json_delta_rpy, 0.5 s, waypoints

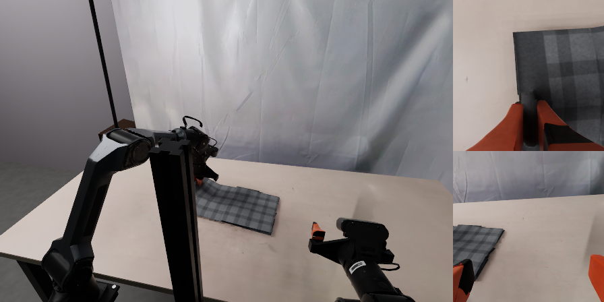R 177 -281 174, 96 8 -26, 6 -100 -8, 100. L 463 145 61, 30 11 -95, -26 -95 -19, 12. Camera -272 -95 620, 86 15 -49, 17 -98 0

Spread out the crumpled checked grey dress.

{"left": {"position": {"x": -26.8, "y": -57.0, "z": 164.2}, "rotation": {"roll": 23.4, "pitch": -17.4, "yaw": -23.3}, "grip": 0.00}}
